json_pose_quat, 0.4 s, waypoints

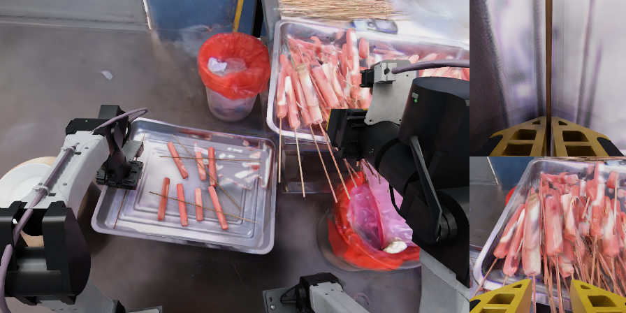R 247 -238 636, 86 -5 -52, -6 -100 0, 27. L 329 193 280, 0 0 -100, -24 -97 0, 1. Camera -3 4 996, 47 -12 -87, -14 -99 6
{"right": {"position": [0.247, -0.238, 0.636], "rotation": [0.014, 0.870, -0.028, 0.492], "gripper": 0.027}, "left": {"position": [0.329, 0.193, 0.280], "rotation": [0.002, 0.993, -0.119, -0.002], "gripper": 0.001}}

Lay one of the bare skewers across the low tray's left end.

{"right": {"gripper": 0.028}, "left": {"gripper": 0.015}}
